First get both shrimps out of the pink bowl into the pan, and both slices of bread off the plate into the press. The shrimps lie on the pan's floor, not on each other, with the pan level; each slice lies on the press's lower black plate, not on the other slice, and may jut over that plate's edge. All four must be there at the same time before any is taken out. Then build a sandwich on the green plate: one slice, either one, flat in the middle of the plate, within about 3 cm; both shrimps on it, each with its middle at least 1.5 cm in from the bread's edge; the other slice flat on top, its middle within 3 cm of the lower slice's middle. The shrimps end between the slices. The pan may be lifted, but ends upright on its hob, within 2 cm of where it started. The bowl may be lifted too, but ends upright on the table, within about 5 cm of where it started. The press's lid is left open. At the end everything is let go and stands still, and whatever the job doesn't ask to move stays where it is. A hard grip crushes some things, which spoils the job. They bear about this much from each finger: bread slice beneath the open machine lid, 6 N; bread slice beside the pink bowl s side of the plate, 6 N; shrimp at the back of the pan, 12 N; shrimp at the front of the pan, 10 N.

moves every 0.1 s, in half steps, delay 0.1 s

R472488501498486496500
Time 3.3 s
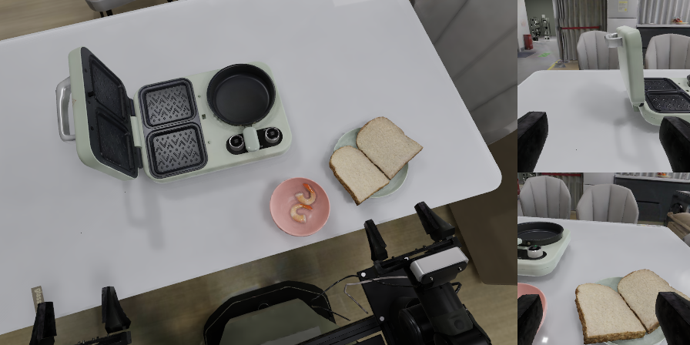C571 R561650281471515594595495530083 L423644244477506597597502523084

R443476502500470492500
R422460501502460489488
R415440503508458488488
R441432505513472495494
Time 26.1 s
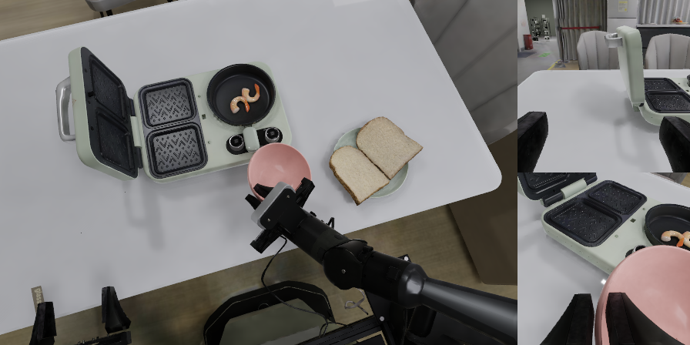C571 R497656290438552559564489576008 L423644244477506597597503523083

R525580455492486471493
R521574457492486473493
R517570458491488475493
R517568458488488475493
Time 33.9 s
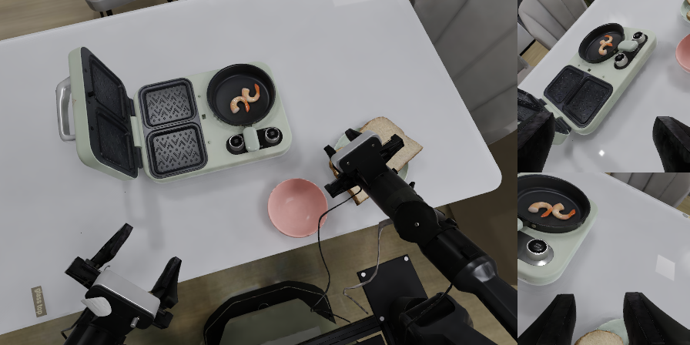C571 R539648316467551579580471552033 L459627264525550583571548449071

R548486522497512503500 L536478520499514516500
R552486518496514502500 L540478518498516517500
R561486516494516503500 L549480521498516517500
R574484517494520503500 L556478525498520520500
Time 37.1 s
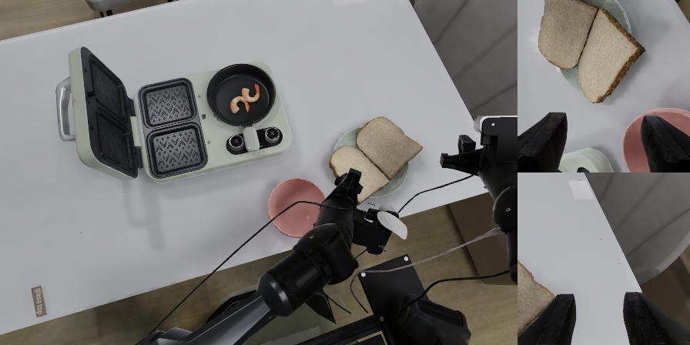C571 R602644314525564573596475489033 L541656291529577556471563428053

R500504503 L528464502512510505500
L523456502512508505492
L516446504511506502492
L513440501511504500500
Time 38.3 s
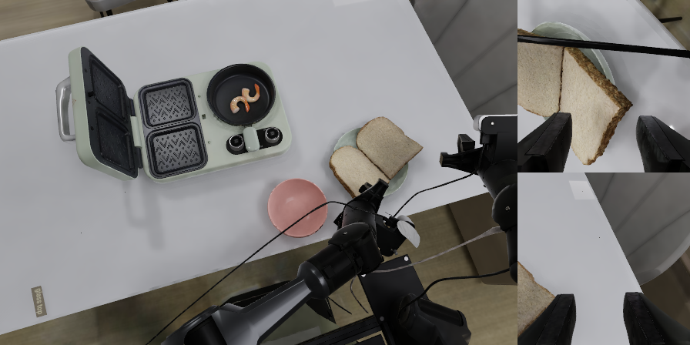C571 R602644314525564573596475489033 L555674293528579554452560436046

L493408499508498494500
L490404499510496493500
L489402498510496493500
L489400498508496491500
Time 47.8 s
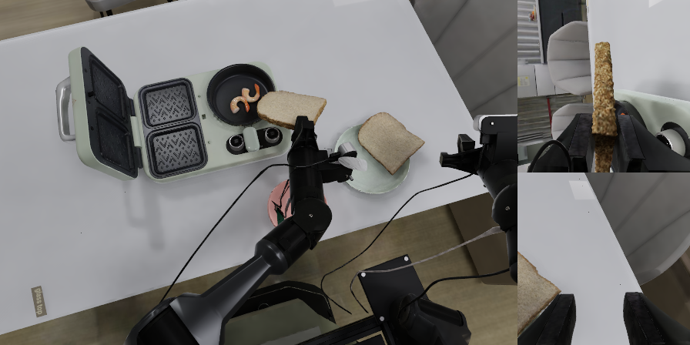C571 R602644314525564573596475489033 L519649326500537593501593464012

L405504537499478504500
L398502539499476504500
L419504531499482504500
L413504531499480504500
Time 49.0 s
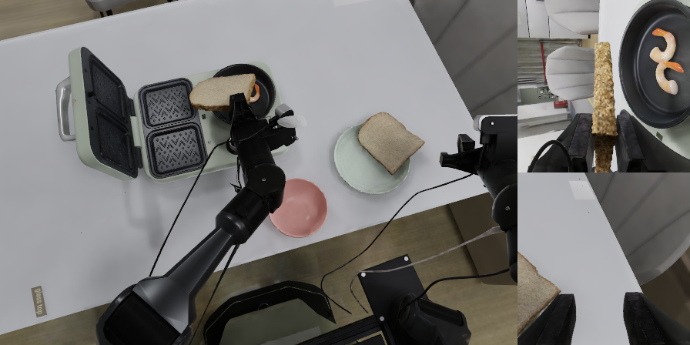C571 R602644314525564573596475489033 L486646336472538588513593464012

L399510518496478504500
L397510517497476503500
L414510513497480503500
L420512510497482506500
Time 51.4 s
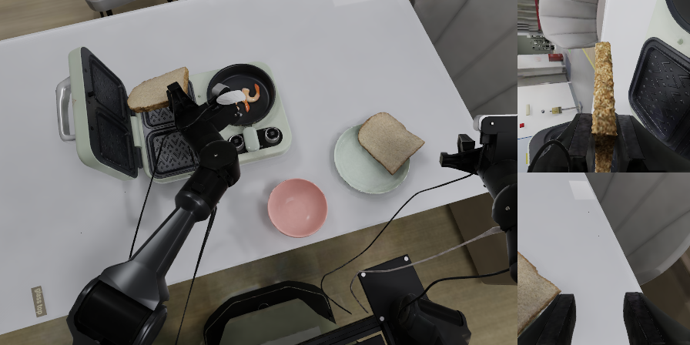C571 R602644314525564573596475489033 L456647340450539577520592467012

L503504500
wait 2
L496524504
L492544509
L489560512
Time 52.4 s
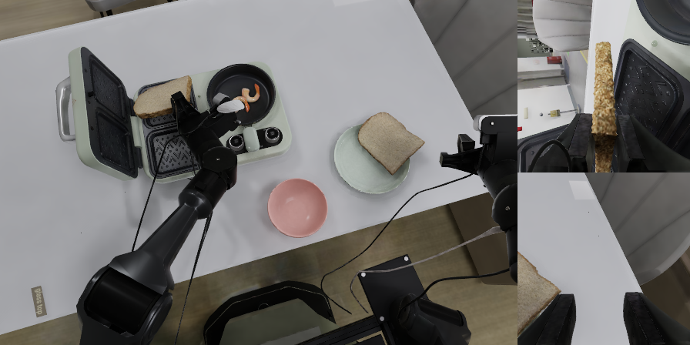C571 R602644314525564573596475489033 L454658342451539578520592467012

L496524502499496499500
L494516500494496497514
L494510500491496495514
L493510502484496491519
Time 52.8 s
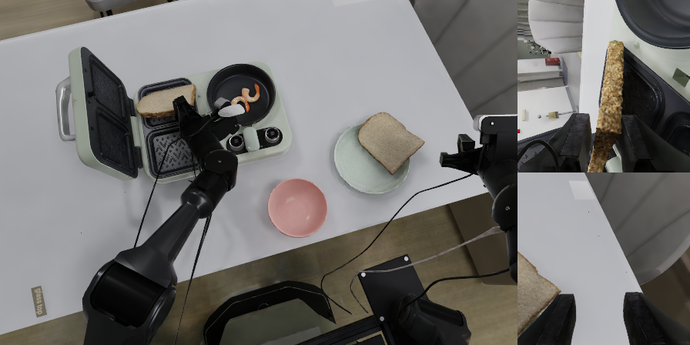C571 R602644314525564573596475489033 L455663342452540578520591465022

L494512503480498487512
L497514500478498485506
L500518497478498485500
L512514484484500488512
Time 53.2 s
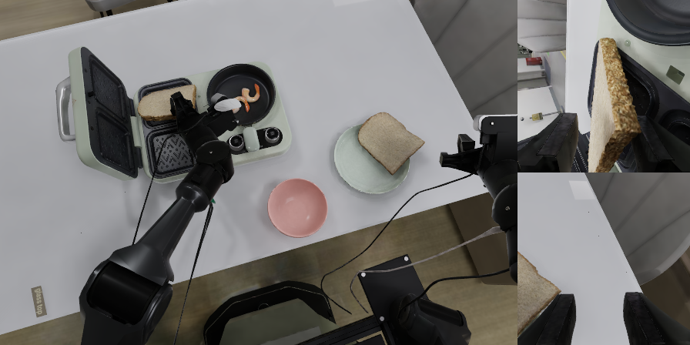C571 R602644314525564573596475489033 L454664342453550573525586456037

L520510472488500489512
L524496465493500493506
L527486462497500494500
L528482464
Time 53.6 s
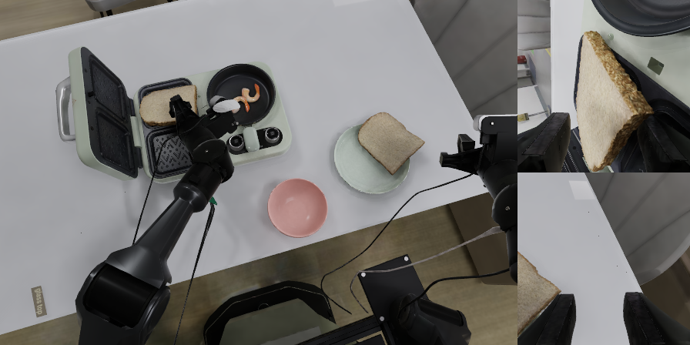C571 R602644314525564573596475489033 L455666339455556569528583451048

L520484475
L516472477
L516460474
L515468478
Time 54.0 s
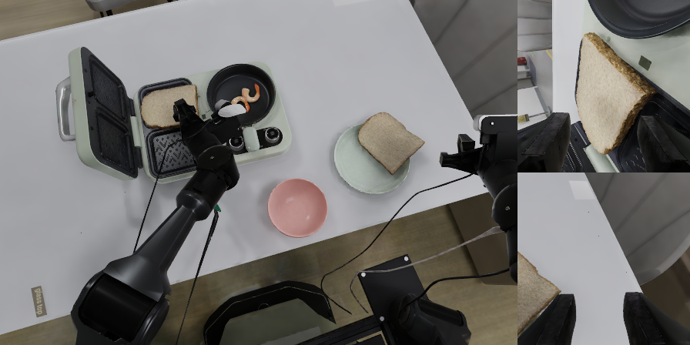C571 R602644314525564573596475489033 L458662335455556570529583452048

L511482485
L508496491
L507500493
L505498494
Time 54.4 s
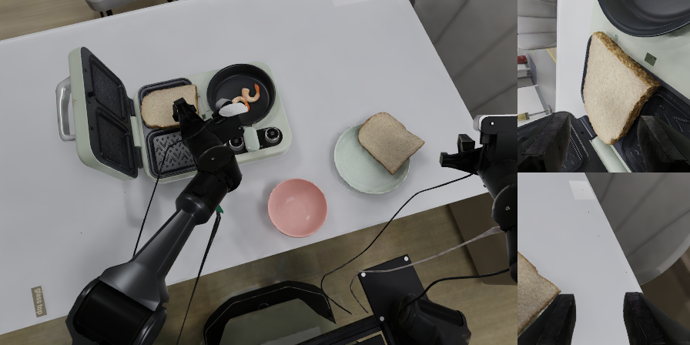C571 R602644314525564573596475489033 L458659334455556570529583452048

L505500494
L507498495
L506498497
hold
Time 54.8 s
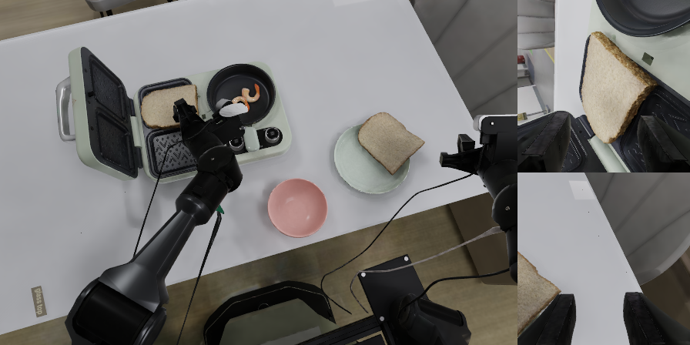C571 R602644314525564573596475489033 L459659333455557569530582451048

hold
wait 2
R499506501499502510500 L480478492499502499500
R496514504496506519500 L463458484496504499500
R493518505494508524500 L447442478494506497500
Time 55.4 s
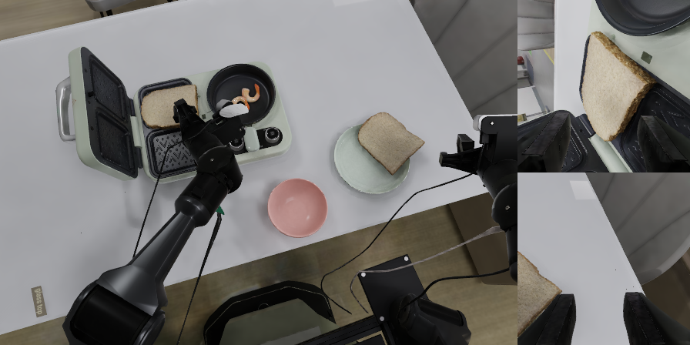C571 R602645315523565572597477489033 L458657332456558569529582450048

R497512503495508520500 L456456486496506496500
R497510503495508523500 L457462485497508497500
R496512504495510526500 L457462482496510499500
R495516506494510527500 L455456478494514497500
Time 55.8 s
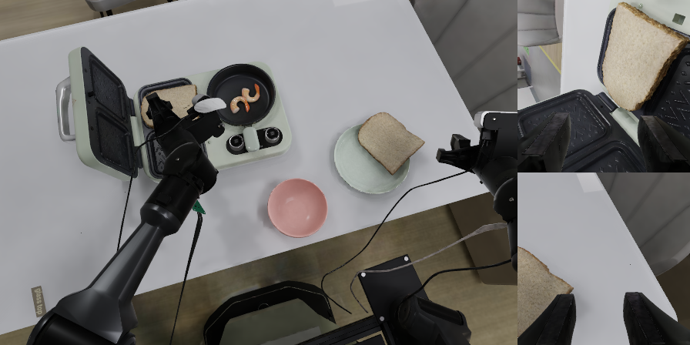C571 R601648315519569570598488486033 L449647328457559568530580448048

R496512504494508521500 L470466486497512497500
R493514505495506523500 L467466483500512497500
R493514505494506527500 L464464480500514497500
R490518505494506530500 L461458477499516499500
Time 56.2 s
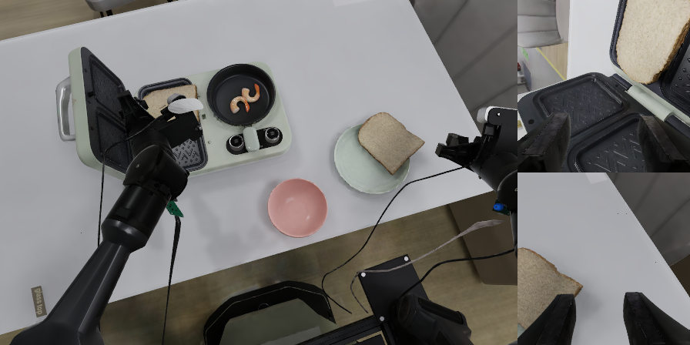C571 R600651317513574566598500481033 L441637323461561569527579445048

R490512505495504523500 L473468488500514497500
R487514505494502524507 L474472484501514499500
R487516505494500527507 L471472478503516497500
R485520505493498531500 L467466474504518498500
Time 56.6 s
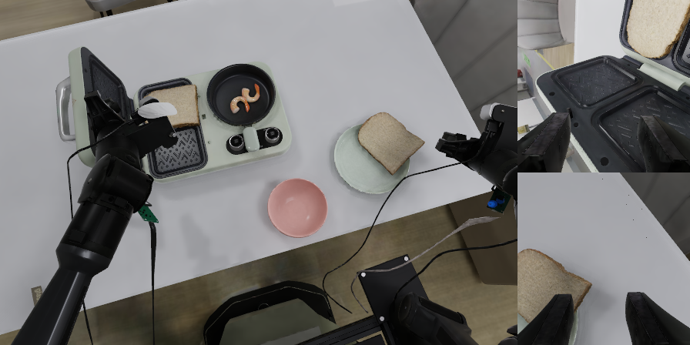C571 R600655318506577564597511478039 L434629317464561570524579444048

R483514503495498526500 L477474487506516497500
R480512504497496527500 L477480484506516497500
R479514505497496530500 L472484477506516497500
R478518506497496535500 L469482469508518497500
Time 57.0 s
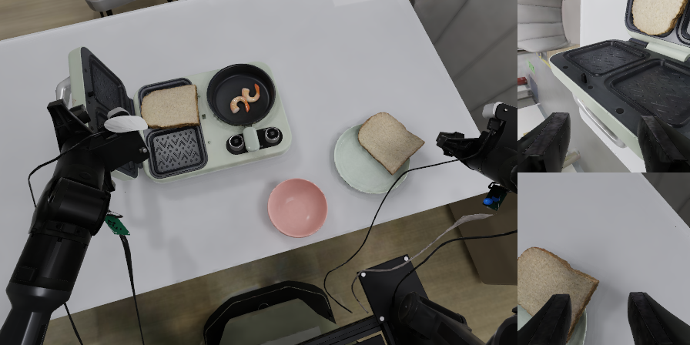C571 R599659319497579562595522476039 L427622309467560573520580443048

R477510504498496528500 L477490484507514495500
R475508504500494530500 L478500482507512495500
R470508505503494532500 L475510477507512495500
R469512507503494538500 L469512469510514495500
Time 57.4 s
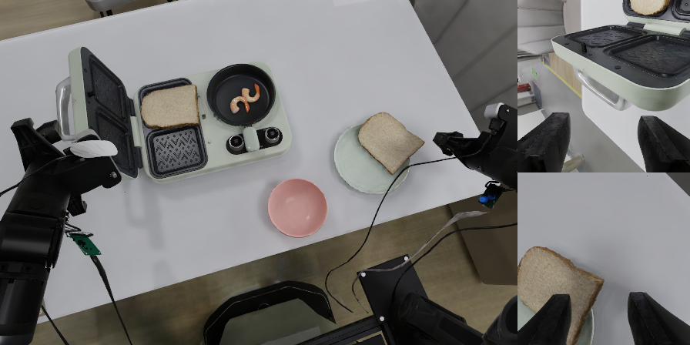C571 R599662320490579561592531475039 L420620301469560574517580443048

R466510507503494541500 L468524467508510494500
R463510507504494542500 L469534471508508494500
R461506507506494544500 L469542474508504491500
R461494504508494535500 L483530495510504493500
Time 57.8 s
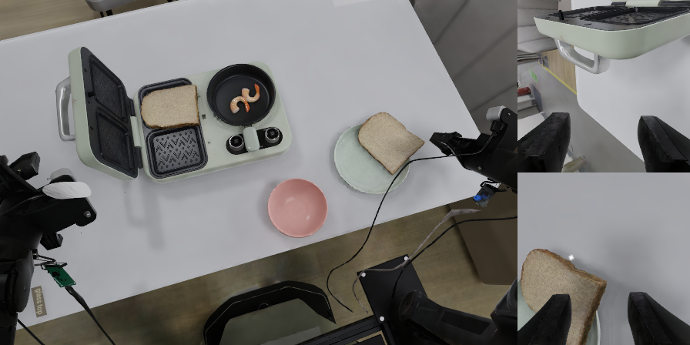C571 R599667322481577561586544472039 L412623289470561574515579441048

R459490503508496535500 L483534498510500493500
R456492503508496538500 L477544495508498491500
R455496502509496544500 L473554491507496490500
R456492500508494538500 L477544501508496491500
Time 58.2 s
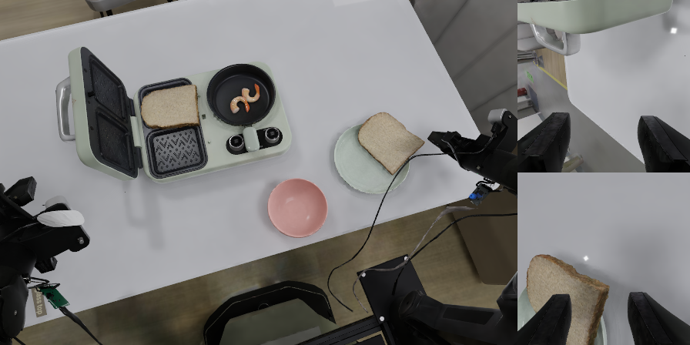C571 R599670323475574563579553470039 L409630281471563572515578439048

R456484500510494536509 L479538505510494490500
R455480502510494534509 L481532509511494491500
R453478500510494534505 L481530512511492491500
R453476500511494532500 L481528515511492491500
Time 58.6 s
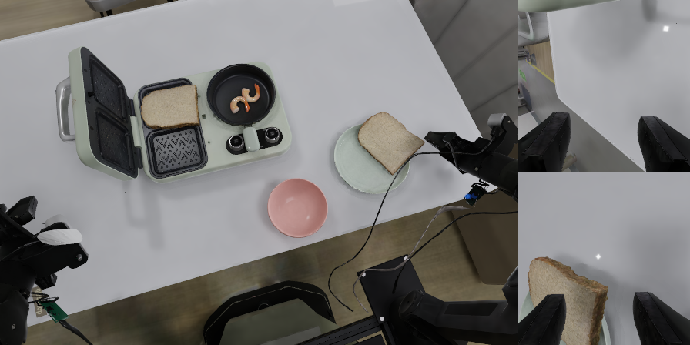C571 R598673324470571563572560466048 L406637275470565570517576437048

R453472500512492531500 L481522518511492491500
R455470499512492528500 L484518520511492491500
R456468500514490526500 L484516523511492491500
R456466500514490526500 L484516523511492491500
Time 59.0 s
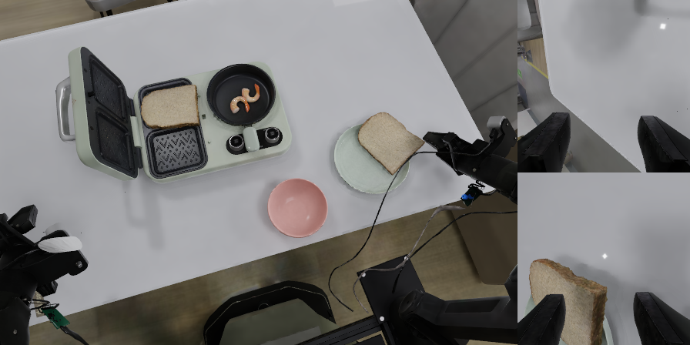C571 R598675324469570564569563465048 L404640273469565569518575437048

R455466502514490526500 L484516523511492491500
R453466500514490526500 L484516520511492491500
R453464500514490526500 L485512525511494491500
R455462499514490524500 L487508529512494492500
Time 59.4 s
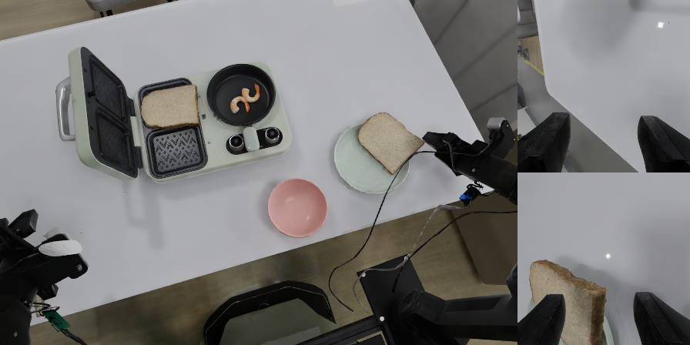C571 R598676324468569565567565464048 L403642272469566568519575436048

R456460500514490524500 L488504530512494492500
R456460500512488522500 L488504530512492492500
R456460500514488521500 L488504530512492492500
R459464500512488519500 L488504530511492491500
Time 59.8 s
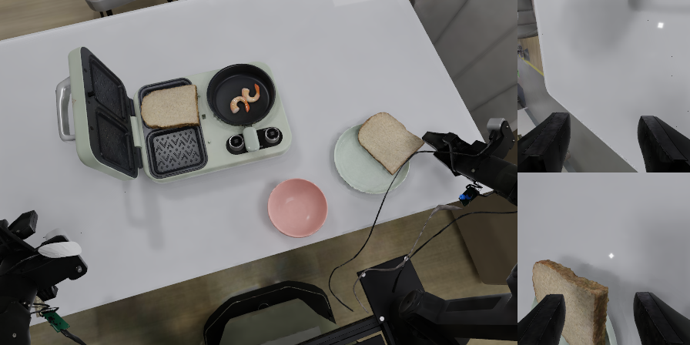C571 R597675325466568565565567465048 L403642272469566569519575437048

R463468499510490515500 L488506527510494493500
R470474497508490512500 L491504522508496494500
R476480497506492508500 L495498514507498498500
R483488498505494507500 L496496507
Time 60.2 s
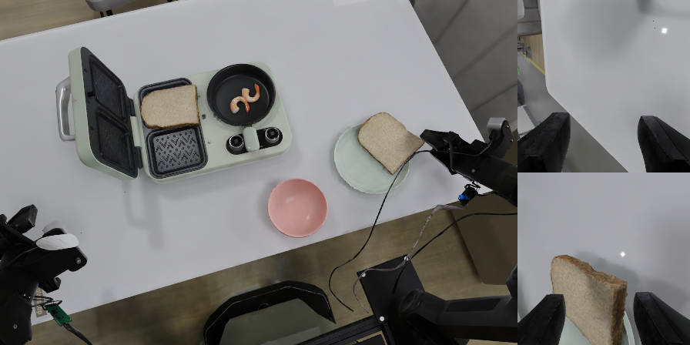C571 R594672325461563567562572469048 L402643275470564570523577440048

R490494499
R494498500
hold
hold
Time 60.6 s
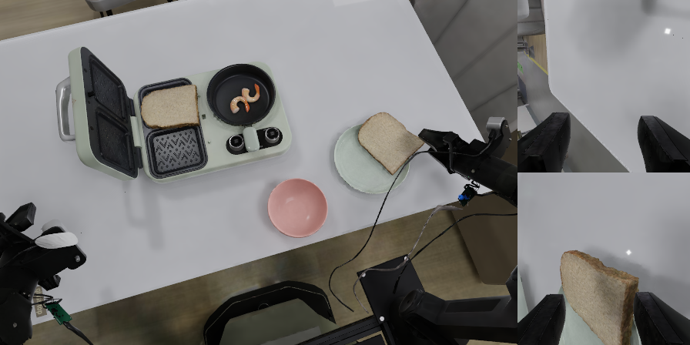C571 R592671324458561567561574471048 L402642275469563571523577441048

hold
R495520506499502499500
R490540510499504499500
R488550516499506499500
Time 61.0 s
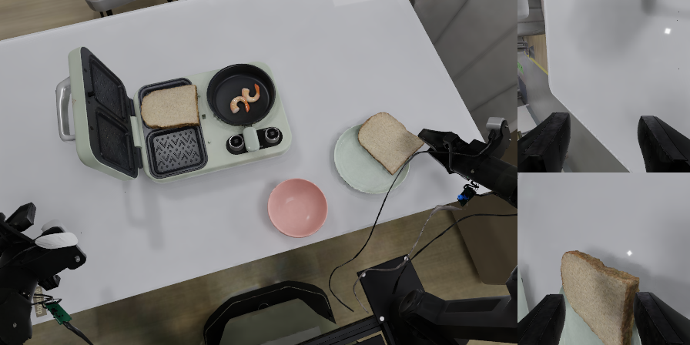C571 R592671325459561568561574471048 L402642275469563571523577441048

R491552519497506497500
R489542520
R489532520
R488528519
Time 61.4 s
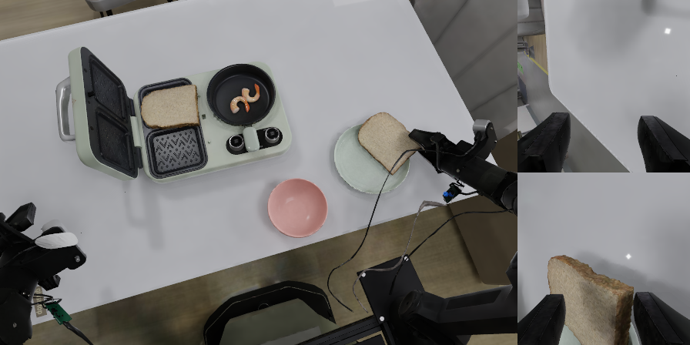C571 R590678328461561569560574469048 L402642275469563571523577441048

R489524517
R491520516
R492516514
R495506512501496499500
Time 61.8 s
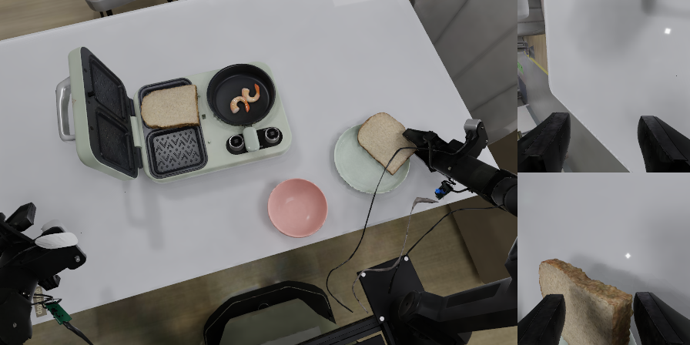C571 R588681329461562568560574468048 L402642275469563571523577441048

R495500509504496498500
R495488506509494503487
R492478500510492507487
R486468498513490512488
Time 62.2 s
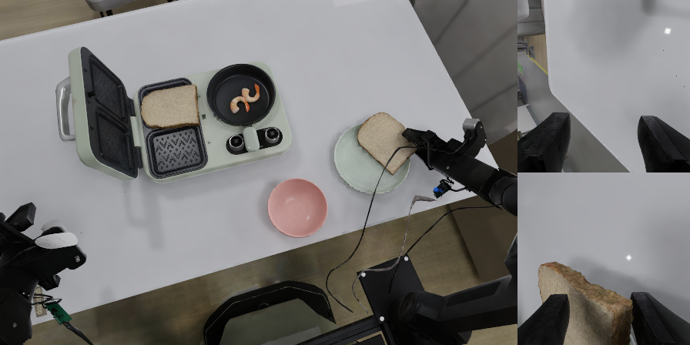C571 R588681330461560570559574470039 L402642275469563571523577441048

R483460495516488515493
R477456495518488516491
R474454495518486516493
R476460497516488512500
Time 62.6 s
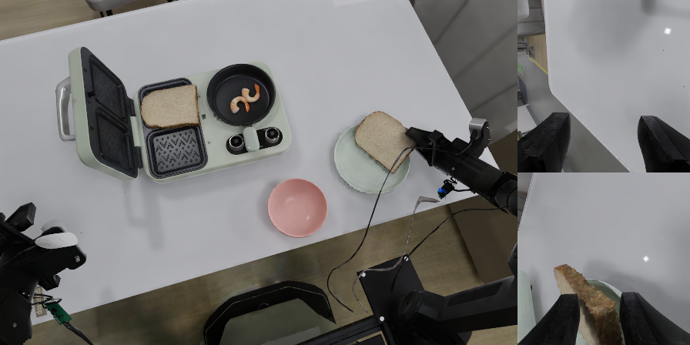C571 R586675330453550573553582478025 L402642275469563571523577441048

R480464498515490511500
R484474499510492507500
R487480499507494504500
R490484499506496503487
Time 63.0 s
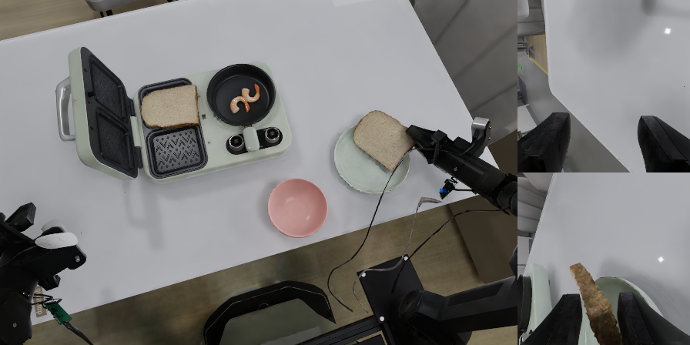C571 R585672330449545574551584483024 L402642275469563571523577441048

R490484499504496501487
R490474499503496503493
R491464497503496503500
R491450497503496503500
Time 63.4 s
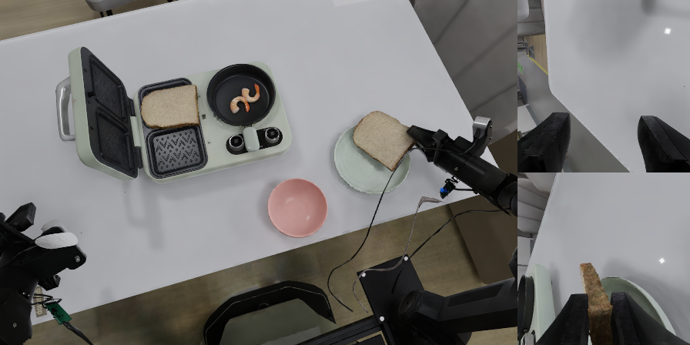C571 R585670330450544574550585483012 L402642275469563571523577441048

R493440499503494503500
R493452502504494501500
R493470502504496501500
R493482502
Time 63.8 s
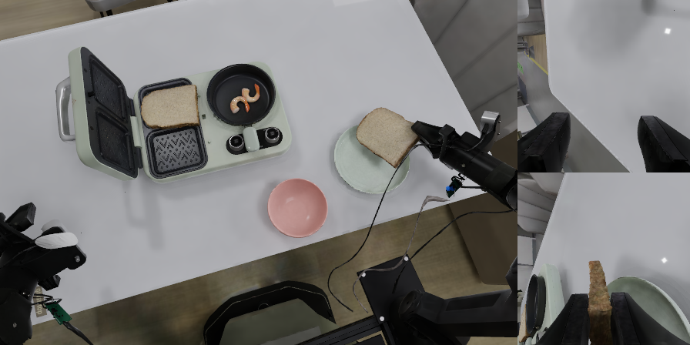C571 R584664330449544574550585484012 L402642275469563571523577441048

R496486502
R496488502
R496488502
R496490502
R497492503
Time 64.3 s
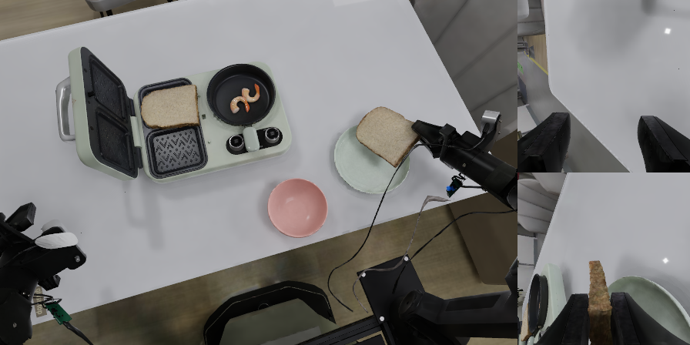C571 R584663330449543574550585485012 L402642275469563571523577441048

R499494501
hold
hold
hold
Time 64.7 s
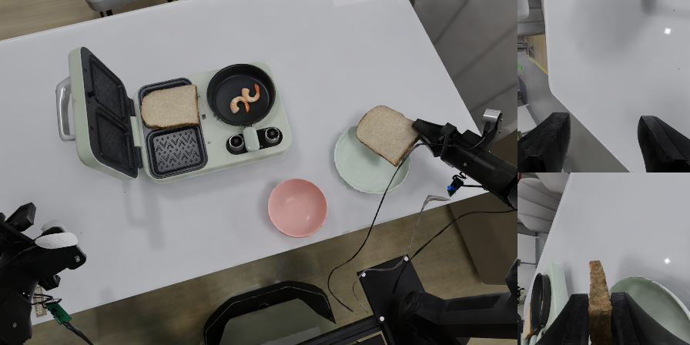C571 R584662330448543574550585486012 L402642275469563571523577441048

hold
R473488497493504505500
R447474492488510508500
R429470486481514509500
R450486489482514508500
R454490490483516509500
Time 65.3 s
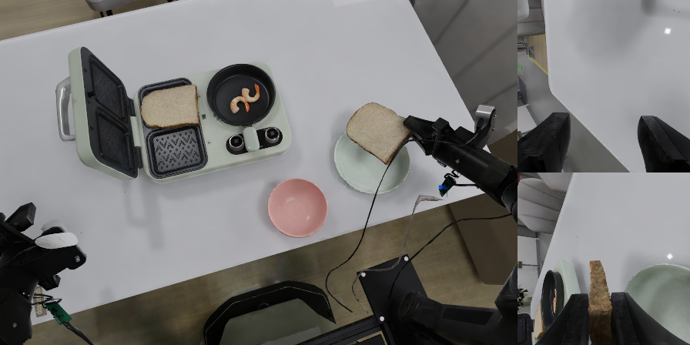C571 R574655329448544573546586480012 L402642275469563571523577441048

R449488488482518511500
R436484487481520512500
R432482488481520515500
R434484488482522516500
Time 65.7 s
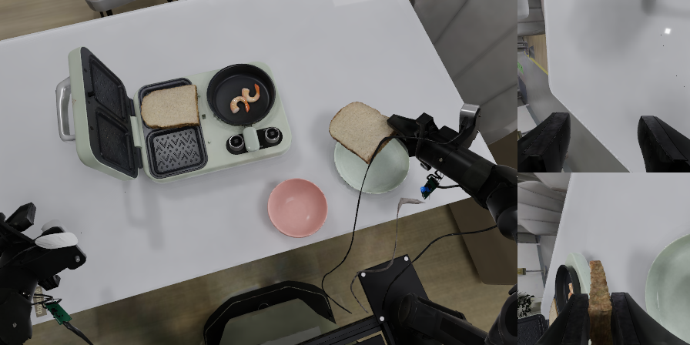C571 R562650326450546573540587472012 L402642275469563571523577441048

R442486489484522515500
R442488492485520513500
R440490494486518512500
R452494496488518510500
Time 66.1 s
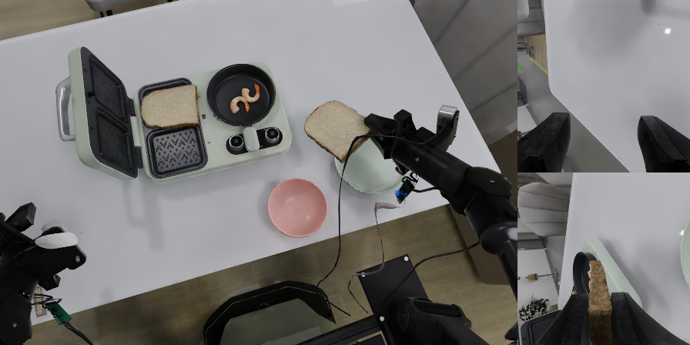C571 R550645324449546573531589465012 L402642275469563571523577441048

R452496496489516506500
R448494498492514503500
R456496503496512499500
R455492504498510496500
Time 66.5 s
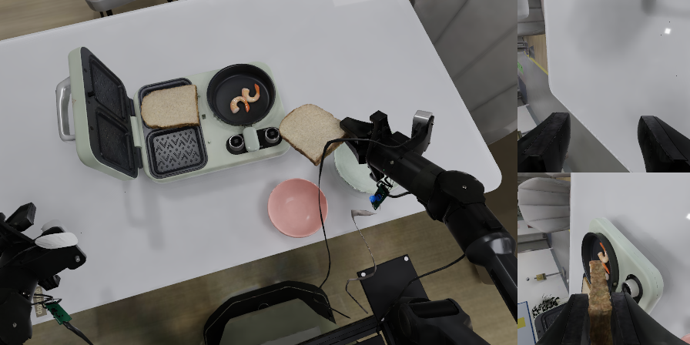C571 R536643320446546570523588460012 L402642275469563571523577441048

R449492505503510494500
R456492509504510493500
R455496507504510490500
R449500508502510489500
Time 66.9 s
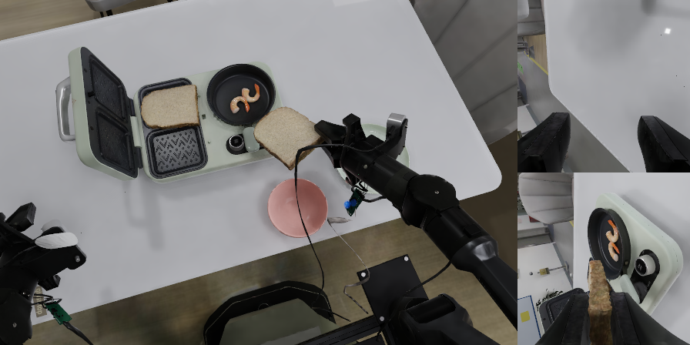C571 R526640318445545570522589460012 L402642275469563571523577441048

R452506510501510487500
R449512510501510487500
R444514508501512487500
R445514509504512487500
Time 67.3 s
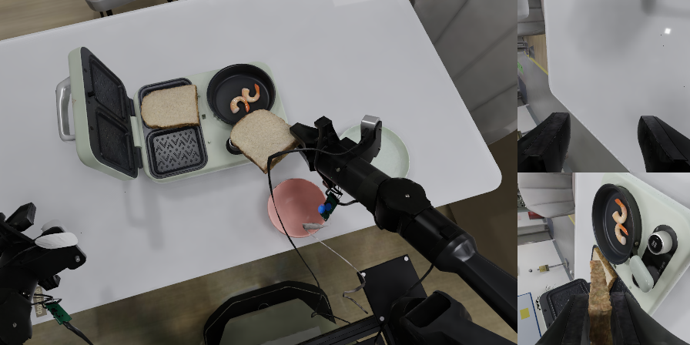C571 R512639315444546569522588458012 L402642275469563571523577441048

R442516509507514487500
R441514511511514485500
R438512514512516484500
R467504521514516485500
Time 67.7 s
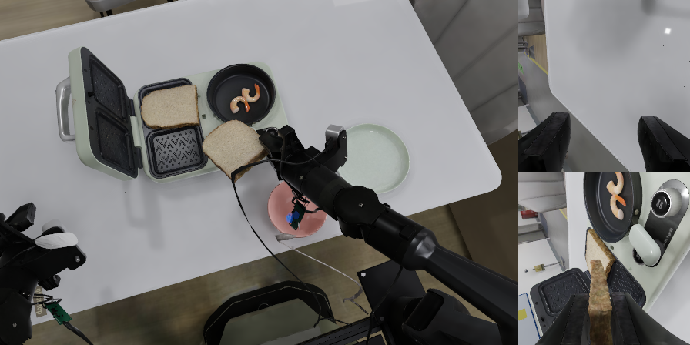C571 R499642312444549567522587455012 L402642275469563571523577441048

R468504520515518487500
R460506517518520487500
R445506515518522487500
R464500518519520488500
